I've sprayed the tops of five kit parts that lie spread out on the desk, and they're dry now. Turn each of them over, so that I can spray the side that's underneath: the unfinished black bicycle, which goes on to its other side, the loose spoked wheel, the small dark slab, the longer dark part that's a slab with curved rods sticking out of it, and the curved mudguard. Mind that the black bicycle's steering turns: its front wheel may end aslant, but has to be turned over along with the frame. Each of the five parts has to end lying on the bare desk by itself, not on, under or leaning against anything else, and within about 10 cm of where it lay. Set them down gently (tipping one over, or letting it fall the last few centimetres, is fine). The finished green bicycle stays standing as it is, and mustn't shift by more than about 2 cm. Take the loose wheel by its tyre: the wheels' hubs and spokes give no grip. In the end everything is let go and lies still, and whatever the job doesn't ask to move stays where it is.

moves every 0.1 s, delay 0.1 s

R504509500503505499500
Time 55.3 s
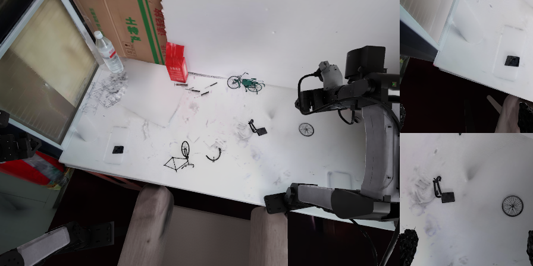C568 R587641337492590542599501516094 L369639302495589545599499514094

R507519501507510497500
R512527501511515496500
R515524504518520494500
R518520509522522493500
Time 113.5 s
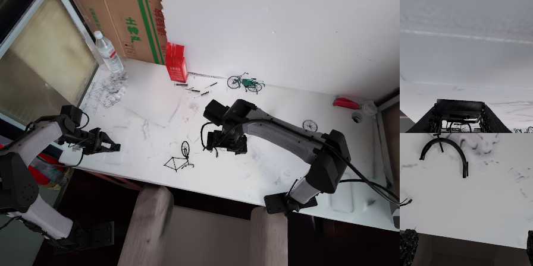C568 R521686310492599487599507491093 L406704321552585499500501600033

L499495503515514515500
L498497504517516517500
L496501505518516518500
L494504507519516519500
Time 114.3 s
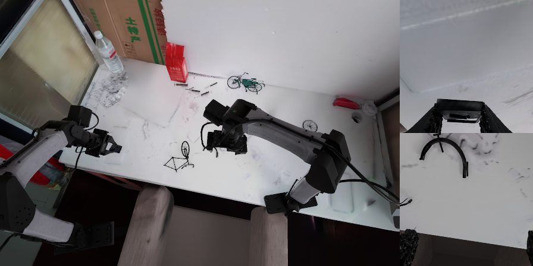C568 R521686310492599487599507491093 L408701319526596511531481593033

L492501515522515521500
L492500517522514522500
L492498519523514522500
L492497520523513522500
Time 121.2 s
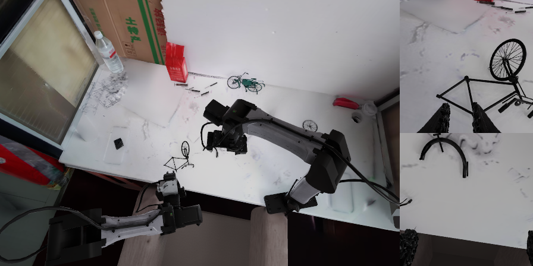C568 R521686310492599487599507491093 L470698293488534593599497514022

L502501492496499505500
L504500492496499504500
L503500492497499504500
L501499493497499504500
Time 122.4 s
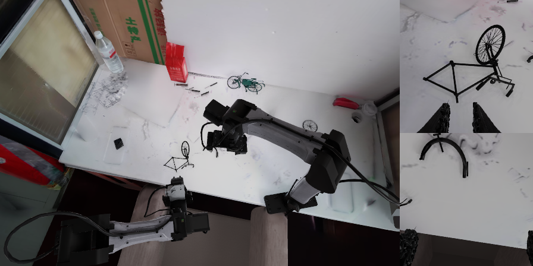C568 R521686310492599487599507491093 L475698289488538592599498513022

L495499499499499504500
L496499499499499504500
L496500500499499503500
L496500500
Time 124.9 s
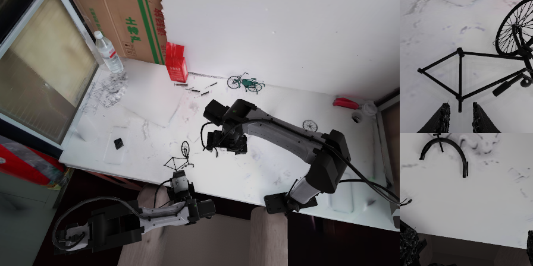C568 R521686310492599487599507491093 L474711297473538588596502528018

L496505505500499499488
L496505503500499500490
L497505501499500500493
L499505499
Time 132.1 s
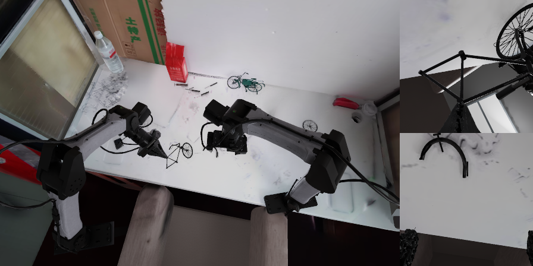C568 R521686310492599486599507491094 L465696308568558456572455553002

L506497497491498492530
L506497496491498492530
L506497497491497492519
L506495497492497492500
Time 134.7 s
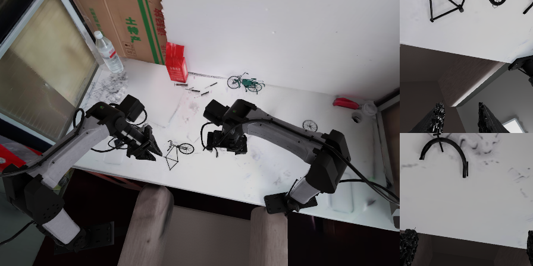C568 R521686310492599486599507491094 L460676302556577468581459542030

L499488503507499503500
L500488503507499502500
L500490501505500501500
L500493501503500500500
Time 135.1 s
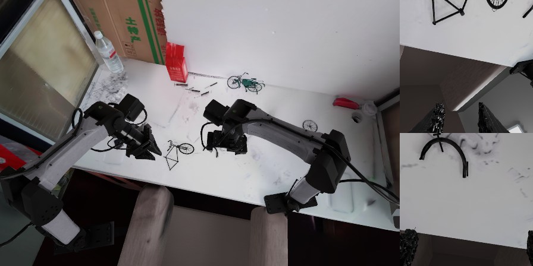C568 R521686310492599486599507491094 L460674303554580473582459541030

L500498501
hold
hold
hold
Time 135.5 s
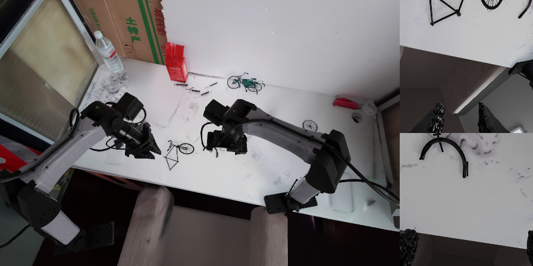C568 R521686310492599486599507491094 L460673303553580474582459540030

hold
hold
hold
hold
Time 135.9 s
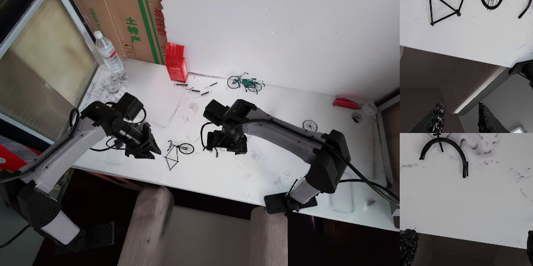C568 R521686310492599486599507491094 L460673303553580474582459540030

hold
hold
hold
hold
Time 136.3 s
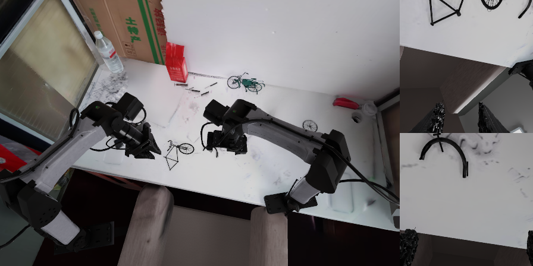C568 R521686310492599486599507491094 L460673303553580474582459540030

hold
hold
hold
hold
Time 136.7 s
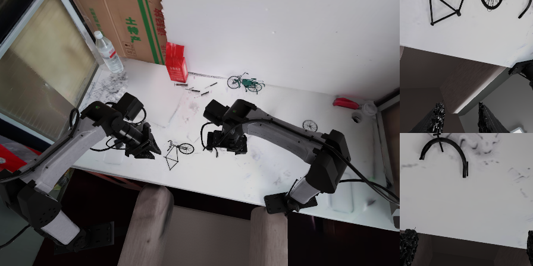C568 R521686310492599486599507491094 L460673303553580474582459540030

done
